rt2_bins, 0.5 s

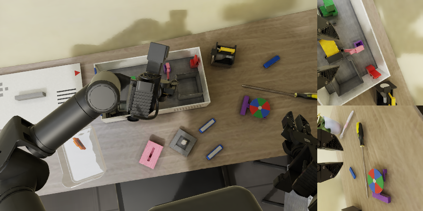R 241 -388 149, 62 -35 -71, 49 87 0, 24. L 418 -21 137, 34 -30 -89, -43 -89 14, 50. Camera 202 34 990, 16 -3 -99, -16 -99 0

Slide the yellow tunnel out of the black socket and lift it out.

0 128 128 128 128 128 128 199 127 135 123 146 131 58 137
